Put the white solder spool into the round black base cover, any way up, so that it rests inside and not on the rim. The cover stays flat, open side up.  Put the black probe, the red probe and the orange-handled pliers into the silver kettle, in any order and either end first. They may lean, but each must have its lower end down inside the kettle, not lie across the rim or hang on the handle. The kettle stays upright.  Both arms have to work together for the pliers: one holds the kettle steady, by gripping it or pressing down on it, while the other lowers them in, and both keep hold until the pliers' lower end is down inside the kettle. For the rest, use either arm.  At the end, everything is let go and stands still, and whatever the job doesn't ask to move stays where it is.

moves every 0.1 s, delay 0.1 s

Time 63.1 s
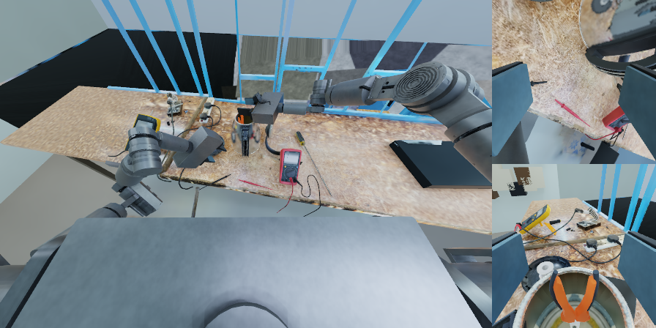C558 R498593386410522538539502592066e583535317 L471617339539582541569444546062e406606298 E500558

L468517488484478491500e498522477
L481511492490487495500e499513486
L494504497497496498500e499505494
hold
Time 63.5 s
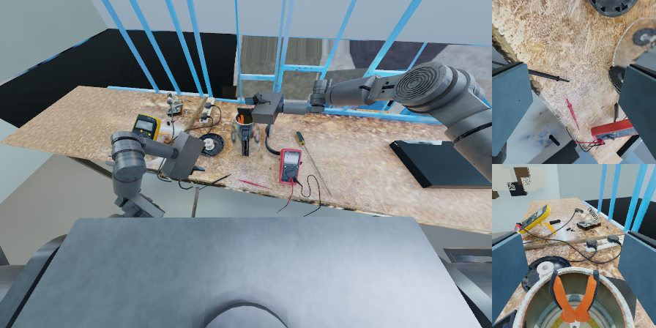C558 R498593386410522538539502592066e583535317 L459623334538586535547450573062e405614290 E500558

hold
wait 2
R501499501498501501500e501500500
R502496503491505505500e503496499
R504493504483511509500e505490498
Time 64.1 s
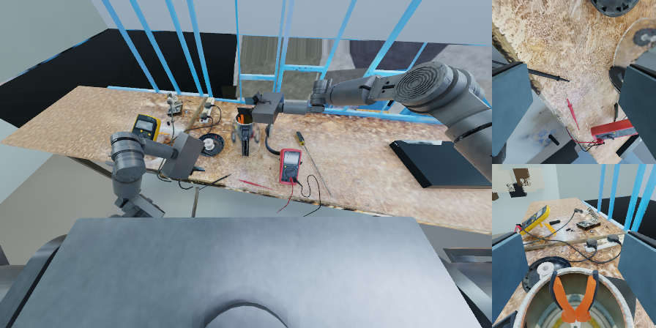C558 R498593387410522539541506591066e584534317 L459624334538586535547450573062e405614290 E500558

R507491504475515512500e507484497
R510490502468518516500e508480495
R511492499465520518500e509478494
R513496494460523520500e511476493
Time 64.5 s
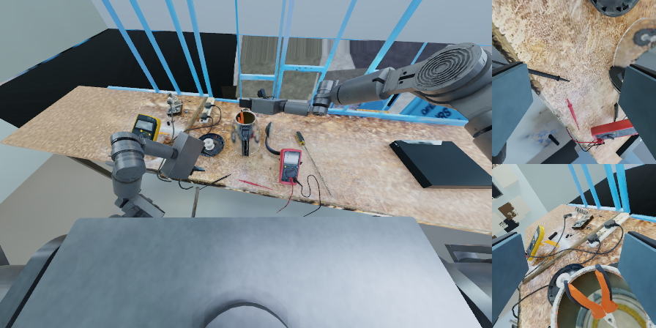C558 R502590388417523551555551566066e587527315 L459624334538586535547450573062e405614290 E500558

R514500487458524521500e512475491
R513504478458523520500e512475490
R511506472459521519500e511476489
R510507467462520517500e510478489
